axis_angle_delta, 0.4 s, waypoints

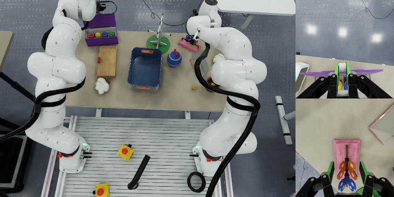R 710 -339 55, 0 0 -100, -84 54 0, 64. L 827 319 185, 49 7 -87, 13 -99 0, 19. Camera -184 -23 1149, 39 0 -92, 3 -100 2

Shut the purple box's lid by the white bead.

right position: 0.0 0.0 4.0; rotation: -0.42 0.68 0.60 0.8; gripper: 8.8
left position: -6.0 -1.2 1.0; rotation: -0.13 0.99 0.01 9.5; gripper: 0.0
